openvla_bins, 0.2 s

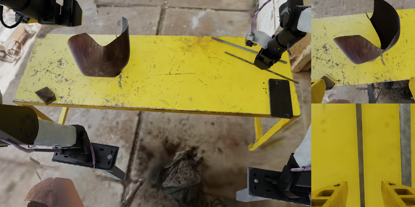R 386 -160 811, -13 28 95, 55 -78 31, 37. L -252 -221 567, 16 -6 99, 98 11 -15, 94. Camera 718, -8 -44 -89

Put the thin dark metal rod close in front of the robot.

128 128 127 129 128 127 103 128 128 128 128 128 128 255
